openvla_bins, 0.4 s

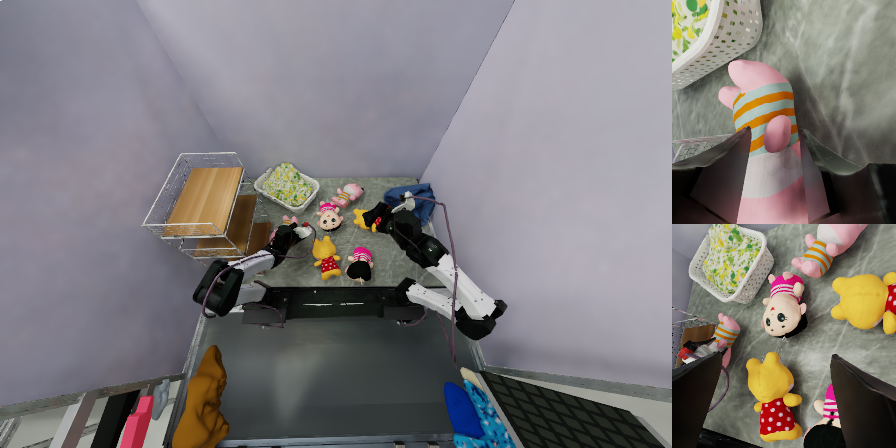R 150 -28 769, -28 -59 76, 86 20 48, 86. L -217 36 1004, 20 -45 87, 57 78 27, 41. Camera 971, 1 -52 -86

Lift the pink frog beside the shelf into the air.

128 128 128 128 128 128 255 124 130 137 123 126 128 121
